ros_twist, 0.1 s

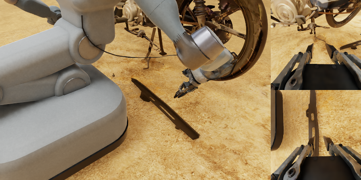R 325 -245 92, -26 46 -85, 93 -11 -35, 30. L 268 391 275, 82 -38 -43, -42 -91 0, 41. Camera -392 -784 767, 51 63 -59, 78 -63 0

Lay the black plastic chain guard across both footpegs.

right_twist: {linear: {x: -0.005, y: 0.005, z: -0.025}, angular: {x: -0.02, y: 0.00, z: 0.03}}
right_gripper: {position: 0.030}
left_twist: {linear: {x: 0.000, y: 0.000, z: 0.000}, angular: {x: 0.00, y: 0.00, z: 0.00}}
left_gripper: {position: 0.040}
